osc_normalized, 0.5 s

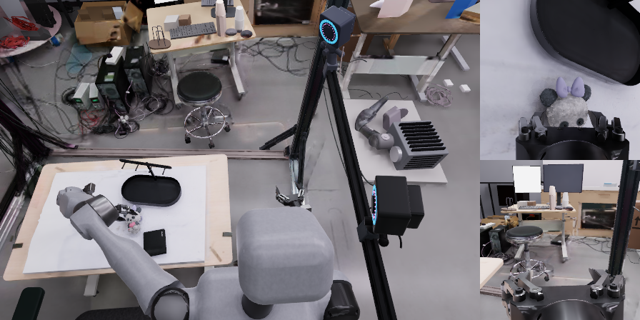R 535 -208 136, 95 15 -27, 16 -99 2, 88. L 463 516 38, 8 -49 -87, 14 -86 50, 67. Camera -107 46 1307, 56 -4 -83, -7 -100 0

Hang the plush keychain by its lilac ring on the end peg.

[0.000, 0.000, 0.000, 0.000, 0.000, 0.000, -1.00, -0.012, 0.090, 0.203, -0.003, -0.004, 0.008, -0.65]
